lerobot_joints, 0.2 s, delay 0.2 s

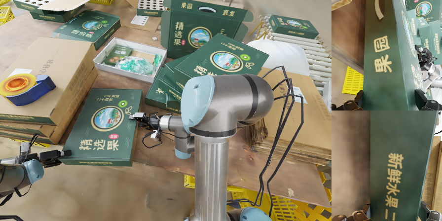R joints 90 -47 130 -219 -34 44, 514 46 65, 41 82 -39, 7 40 91, 76. L joints 112 -65 139 -145 -158 -150, 368 330 60, 24 -91 -35, -7 -37 92, 81. Camera 77 3 767, 56 -16 -81, -16 -98 8
{"right_j1.pos": 89.8, "right_j2.pos": -47.2, "right_j3.pos": 130.5, "right_j4.pos": -218.7, "right_j5.pos": -34.4, "right_j6.pos": 44.5, "right_grip.pos": 87, "left_j1.pos": 112.1, "left_j2.pos": -65.0, "left_j3.pos": 139.1, "left_j4.pos": -145.4, "left_j5.pos": -158.2, "left_j6.pos": -150.3, "left_grip.pos": 93}

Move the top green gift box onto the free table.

{"right_j1.pos": 89.9, "right_j2.pos": -45.9, "right_j3.pos": 130.2, "right_j4.pos": -219.5, "right_j5.pos": -34.3, "right_j6.pos": 44.4, "right_grip.pos": 46, "left_j1.pos": 111.8, "left_j2.pos": -63.8, "left_j3.pos": 139.0, "left_j4.pos": -146.8, "left_j5.pos": -158.4, "left_j6.pos": -150.4, "left_grip.pos": 46}
